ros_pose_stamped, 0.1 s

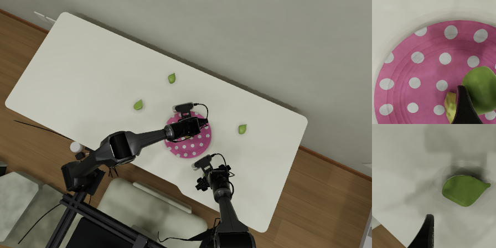R 238 -173 70, -2 -1 -100, 85 -52 -1, 81. L 401 24 75, 17 13 -98, 64 -77 1, 34. Camera 234 -54 1097, 16 8 -98, 46 -89 0
right_pose: {position: {x: 0.2380, y: -0.1728, z: 0.0701}, orientation: {x: -0.871, y: -0.490, z: 0.011, w: 0.003}}
right_gripper: {position: 0.0812}
left_pose: {position: {x: 0.4010, y: 0.0239, z: 0.0753}, orientation: {x: -0.934, y: -0.341, z: -0.104, w: 0.032}}
left_gripper: {position: 0.0341}

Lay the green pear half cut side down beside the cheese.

right_pose: {position: {x: 0.2400, y: -0.1728, z: 0.0682}, orientation: {x: -0.871, y: -0.492, z: 0.004, w: -0.002}}
right_gripper: {position: 0.0824}
left_pose: {position: {x: 0.4043, y: 0.0237, z: 0.0783}, orientation: {x: -0.932, y: -0.343, z: -0.111, w: 0.028}}
left_gripper: {position: 0.0272}
